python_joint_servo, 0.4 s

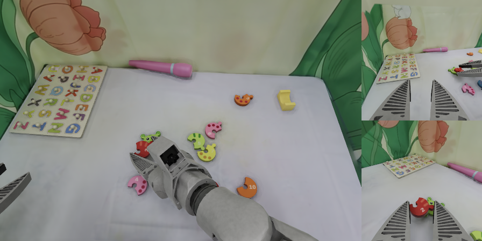R joints -69 -21 -33 -129 18 -60 2, 493 107 54, 60 59 -55, 71 -71 1, 58. L joints 121 9 -46 -153 -25 44 -36, 382 344 149, 85 -22 -47, -26 -97 -1, 53. Camera 268 -11 562, 52 5 -85, 5 -100 -3
right.servo_j([-1.207, -0.365, -0.574, -2.256, 0.315, -1.044, 0.038])
right.gripper.move(0.058)
left.servo_j([2.109, 0.159, -0.808, -2.665, -0.434, 0.767, -0.627])
left.gripper.move(0.053)

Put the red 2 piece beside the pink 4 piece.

right.servo_j([-1.268, -0.212, -0.779, -2.285, 0.223, -1.100, -0.151])
right.gripper.move(0.045)
left.gripper.move(0.054)
